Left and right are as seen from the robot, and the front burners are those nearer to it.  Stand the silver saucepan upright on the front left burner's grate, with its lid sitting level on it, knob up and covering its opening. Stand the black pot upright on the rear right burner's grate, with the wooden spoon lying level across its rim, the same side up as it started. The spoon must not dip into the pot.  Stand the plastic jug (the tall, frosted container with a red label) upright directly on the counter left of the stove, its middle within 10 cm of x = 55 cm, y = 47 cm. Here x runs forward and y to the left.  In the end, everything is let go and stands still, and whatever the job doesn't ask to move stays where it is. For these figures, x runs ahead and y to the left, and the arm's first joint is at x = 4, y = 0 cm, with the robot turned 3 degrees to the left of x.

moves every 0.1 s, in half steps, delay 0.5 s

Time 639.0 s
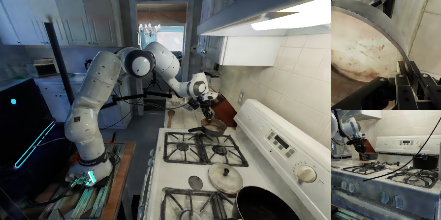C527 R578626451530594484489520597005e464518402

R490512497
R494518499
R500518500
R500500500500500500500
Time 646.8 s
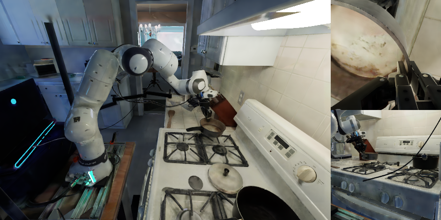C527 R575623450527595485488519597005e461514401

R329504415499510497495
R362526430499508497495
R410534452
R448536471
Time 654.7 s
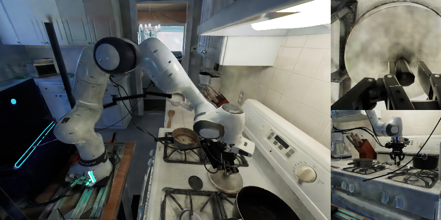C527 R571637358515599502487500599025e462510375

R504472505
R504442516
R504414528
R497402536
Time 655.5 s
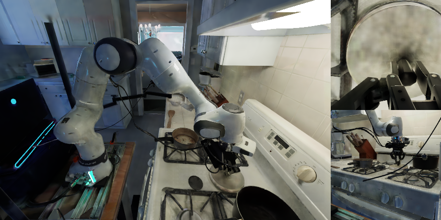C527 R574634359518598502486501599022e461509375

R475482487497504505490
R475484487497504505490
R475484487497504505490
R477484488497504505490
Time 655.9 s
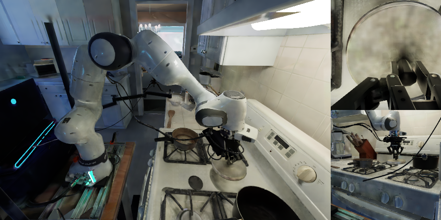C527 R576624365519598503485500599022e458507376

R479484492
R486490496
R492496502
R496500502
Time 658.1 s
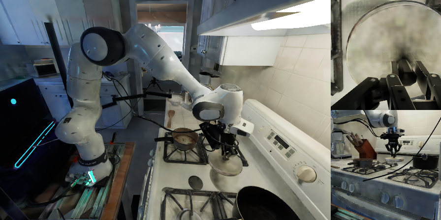C527 R570619368517599502492500600022e451502377

R362474624504510493490
R374492615502506492490
R385504606501502494490
R418520570
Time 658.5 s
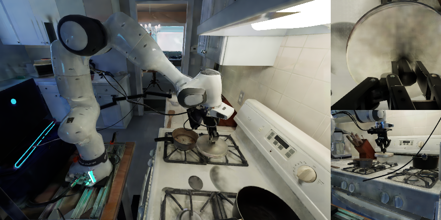C527 R557610385520598503503497600022e435495378

R447532538
R475532511
R491528499
R498522499
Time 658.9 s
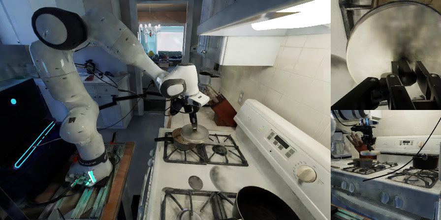C527 R539606405522598503508495600022e420492377

R504520500
R506522501
R507524500
R507520500
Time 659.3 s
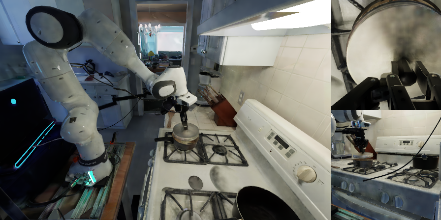C527 R530610412522597503508495600022e415491378

R507514500
R507508500
R507504500
R505504499
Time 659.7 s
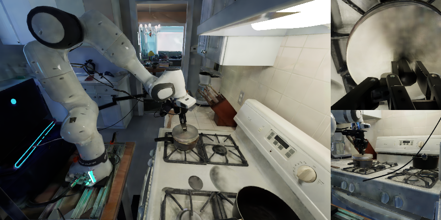C527 R529613412523597503508495600022e416491378

R504502500
hold
hold
hold
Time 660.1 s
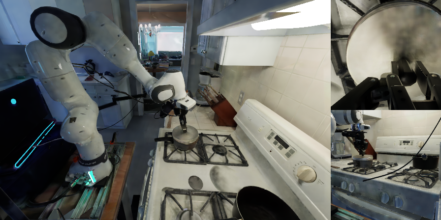C527 R529615412523597504508495600022e417491378

hold
hold
R500498500500500500527
R502498501500500500527
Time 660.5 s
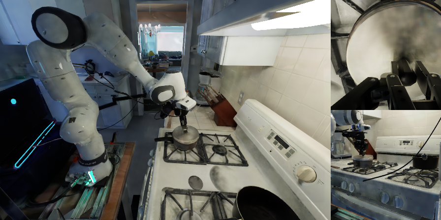C527 R530615412524597504508494600022e418491379

R502496501500500500527
R502494501500500500518
R495468501500500500509
R488442500
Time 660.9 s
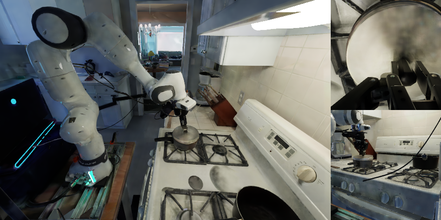C527 R530615412524597503508494600022e418491379

R473428521500482500500
R458424542500464500500
R450450568500444500500
R446480584500432500500
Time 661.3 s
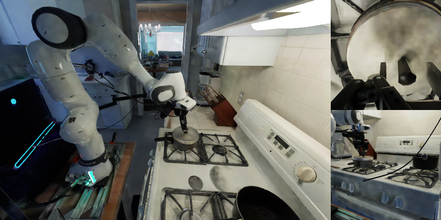C527 R530615412524597504508494600048e417491379

R447510592500424500500
R450526591502422501500
R456534592503420499500
R464538595501420498500
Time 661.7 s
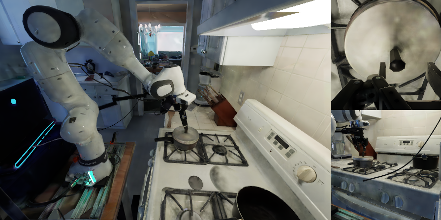C527 R529607415526596505499495600049e413491377

R468546600502420497500
R470550603502420497500
R473554610502420497500
R477554612500420496500
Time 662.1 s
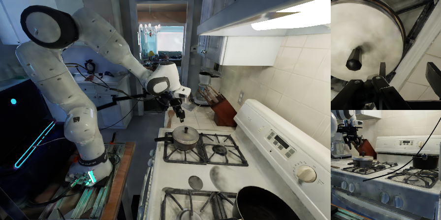C527 R523607430524596513464496593049e411491376

R480556619500420496500
R481560620501420494500
R486572620503426495500
R487584618502430497500
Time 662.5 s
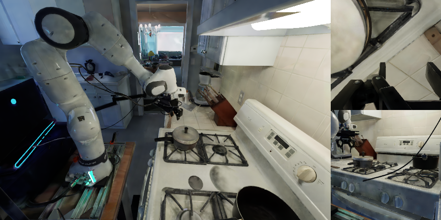C527 R516612444519596522431497572049e416491379

R496584596502450497500
R505582573501468498500
R511556547501482498500
R511532528501490498500
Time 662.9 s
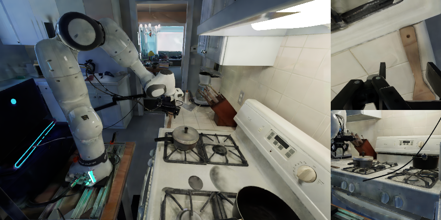C527 R510620461511596527408499540049e424493386

R509510520504494498500
R507498516504496498500
R503494514505496499500
R502494513
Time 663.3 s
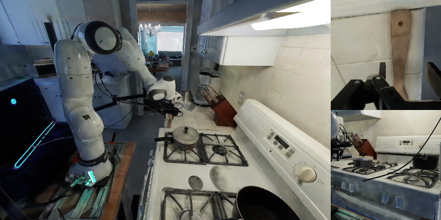C527 R507632473506596529402500518049e433497396

R500496512
R500500507
hold
hold
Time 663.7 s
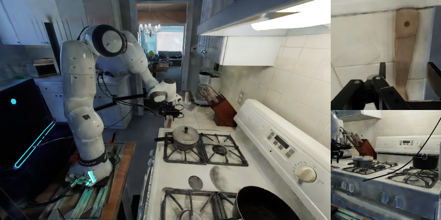C527 R509635474505596529401501516049e436499399

hold
hold
hold
hold
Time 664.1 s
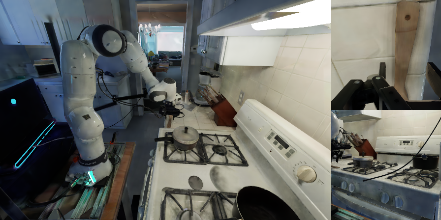C527 R509634476505595531401501514049e436499399

hold
hold
hold
hold
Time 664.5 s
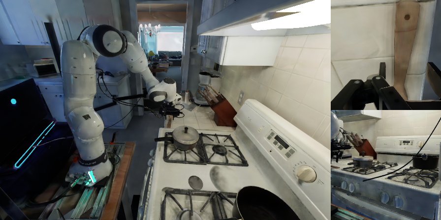C527 R508634476505595531401501514049e436499400

hold
R496516502
R493536503
R493546503
R491552504
R492542505
R497530505
R500514504
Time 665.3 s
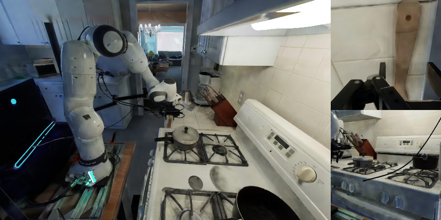C527 R509635476505595531401501514049e437500401

R501504505
R502498504
hold
hold
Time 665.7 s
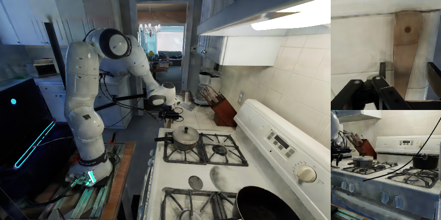C527 R507642476505595530401501514049e439501403

hold
R499498502500500500460
R499498502500500500460
R499498502500500500460
R498500499499500502464
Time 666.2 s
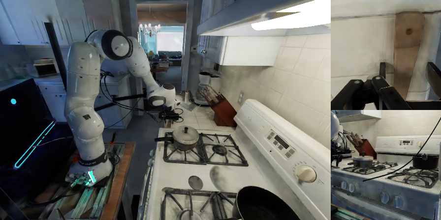C527 R508643476505595530401501514049e440502404

R498502496499500502474
R498502496499500502477
R498502496499500502477
R498502496499500502477
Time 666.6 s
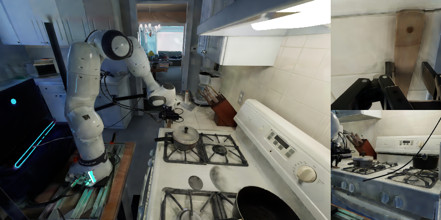C527 R508642477506595531401501514032e440502404

R497488493
R497476493
R495454478
R490434466
R488426458
R481424454
R479440461
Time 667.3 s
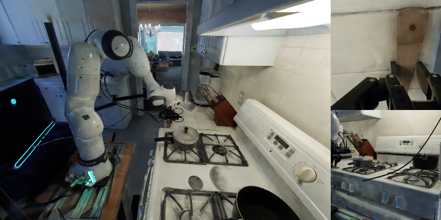C527 R508642477506595531401501514024e440502404

R477458472
R478472482
R479480488
R482484491
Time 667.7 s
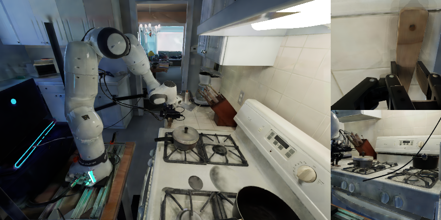C527 R510638474506595530401501514024e438500401

R484482492
R487482494
R489484495
R492490498
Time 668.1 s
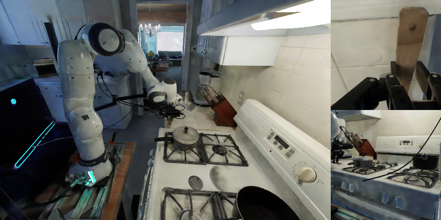C527 R509633471506595531401501514024e435498397

R496496500
hold
R502506501
R503506502
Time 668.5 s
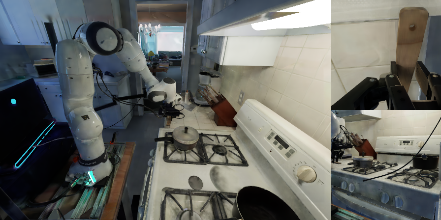C527 R507632470505595530401501514024e433497396

R505504503
R505504503
R505504503
R505504503
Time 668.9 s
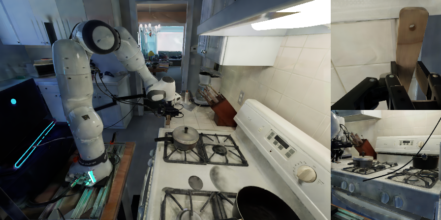C527 R506630470505595531401500514024e432496394

R505504503
R505504503
R514486485498508499490
R522468467498514499490
R536436433500528500490
R544406408500538500490
R547386379502548501490
R544378361503556499490
R540386349503564499490
R537398347502568501490
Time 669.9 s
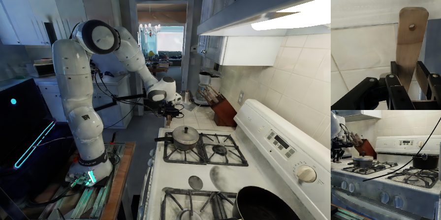C527 R509630467506596529402501518024e431496393

R535418350502572501490
R536434356502574501490
R536452363502574501490
R538462368502574501490
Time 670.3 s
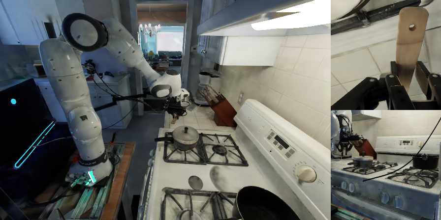C527 R520616451514596526409502542024e425493384

R539472369500574500490
R541476371500574500490
R547480369500576500490
R552480368500576500490
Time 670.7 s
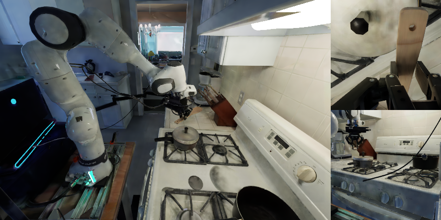C527 R529604429522595520430501572024e415491376

R559484365500576500490
R565492362500574500490
R571500360500574500490
R575508361501574503490
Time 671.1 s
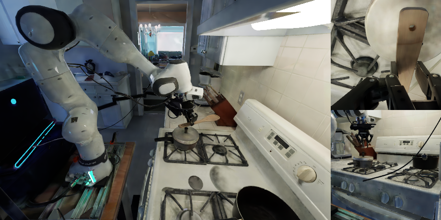C527 R537601407528595510462501593024e413491375

R579514358501574503490
R582518358501576503490
R584520354501576503490
R585520353501576503490
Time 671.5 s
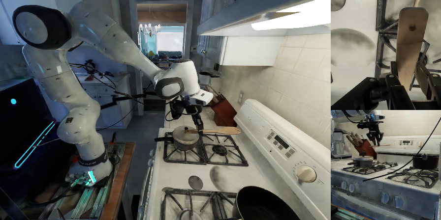C527 R544599385531595499500501600024e415491375

R587520349501576503490
R588520347501576503490
R588526347501574503490
R589530348501572503490
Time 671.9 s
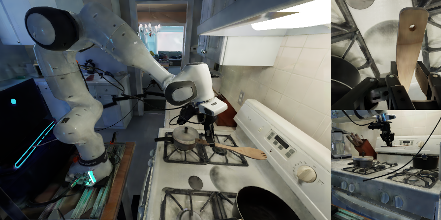C527 R554600359528595487542500591024e426493374

R574554386499554502490
R558574423499536502490
R538576464501520503490
R526564488501510503490
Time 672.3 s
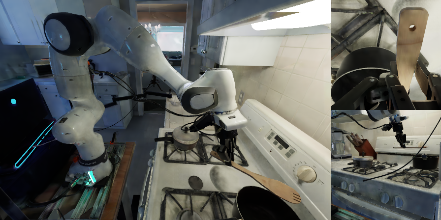C527 R562602339522595479570500571024e438497372

R521542496
R519528500
R516516500
R514508499
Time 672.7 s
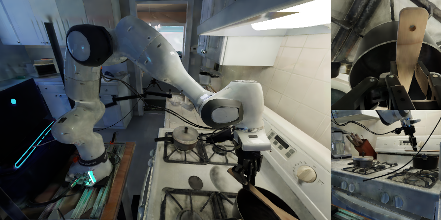C527 R570609321514595473587501550024e452503369

R512506500
R512506500
R512506500
R512506500
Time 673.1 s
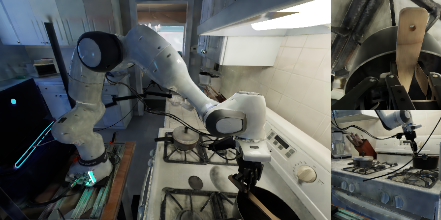C527 R571616320512596473588503547024e457507368

R512506500
R507506500
R504504500
R502504501
R501504503
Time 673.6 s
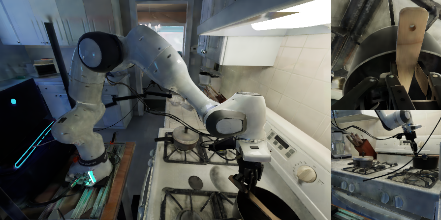C527 R572617320512595473588502547024e457507368

R501504503
R501504503
R501504503
R499504502
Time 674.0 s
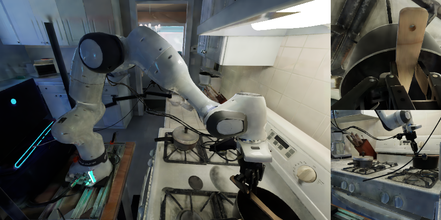C527 R573617320513595473588501547024e458507368

R499504502
R499504502
R499504502
R501500503500500500526
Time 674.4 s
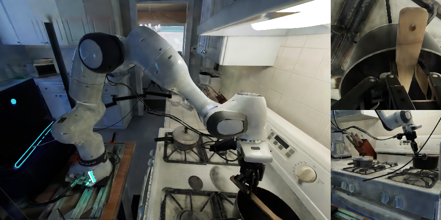C527 R573617320513595473588501547024e458507368

R502498501500500500526
R502496501500500500525
R503490499500500500517
R498456503501500498508
R492424509
R465388488495496497500
R435360468492492498500
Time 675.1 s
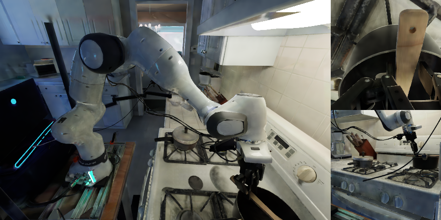C527 R573618320513595473588502547036e458508368

R400354430485486498500
R369362400482482499500
R350382381479478499500
R346396379480476498500
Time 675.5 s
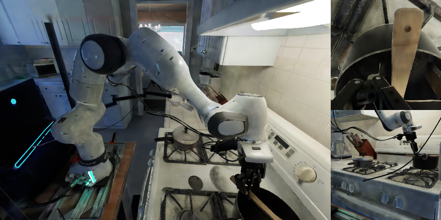C527 R575616320514595473588500547049e458507368

R350410381480476495500
R355418384480474495500
R366438389483476494500
R379454391484476495500
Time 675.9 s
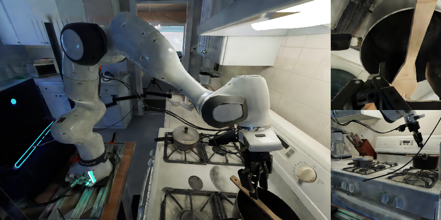C527 R568599309518592467586501551049e447501367

R413486419488482497500
R448512447492486498500
R474516482496490500500
R487508499498492499500
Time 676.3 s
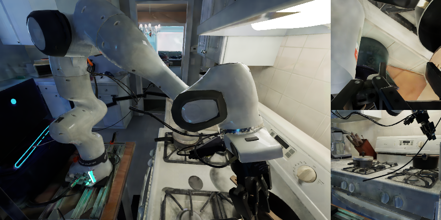C527 R550586287524588459581505559049e433495365

R491498504500492500500
R489492503500494500500
R487490502
R487490502
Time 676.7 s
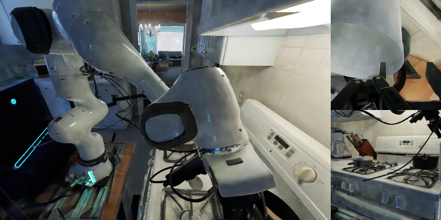C527 R539585273528585455577507563049e427494364

R488490504
R489490507
R491492511
R494494510
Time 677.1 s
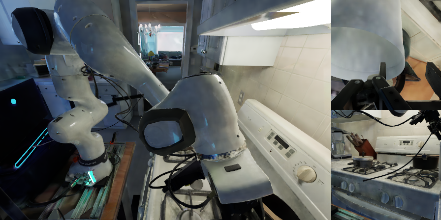C527 R540586273529585455576508564049e428494364

R495498509
R497500505
hold
hold
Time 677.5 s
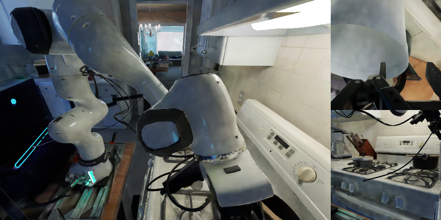C527 R539586272530585456575508565049e427494364

hold
hold
hold
hold
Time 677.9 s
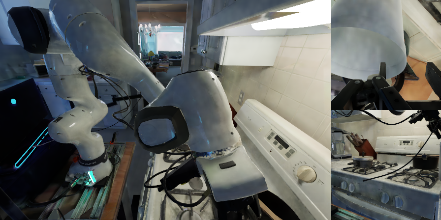C527 R538585273530585456575507566049e426494364

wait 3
R511516490
R517532484
R526548476
R538560469
R540556466
R541550464
R533532469496498500460
R525518473496498500460
R520508479497498498460
